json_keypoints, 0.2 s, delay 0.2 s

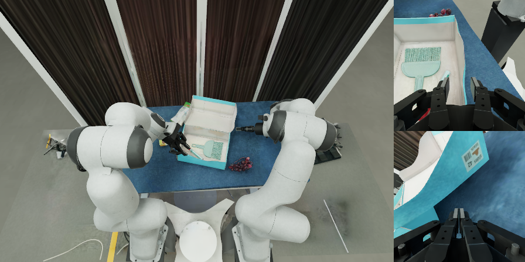R 571 -233 47, 27 85 -45, 46 -52 -71, 1. L 375 83 132, -24 -66 -71, -96 29 5, 34. Camera -149 8 1164, 53 2 -85, 2 -100 0
{"right": {"points": [539.3, -334.7, 101.5, 566.5, -226.9, 55.0, 576.4, -238.2, 39.7]}, "left": {"points": [403.8, 163.0, 216.7, 349.6, 90.9, 133.2, 401.1, 75.5, 130.3]}}

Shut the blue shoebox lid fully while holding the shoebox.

{"right": {"points": [543.9, -333.3, 96.5, 575.0, -227.2, 49.0, 584.6, -238.1, 35.1]}, "left": {"points": [380.7, 187.2, 171.4, 334.8, 96.1, 102.7, 387.3, 85.5, 102.6]}}
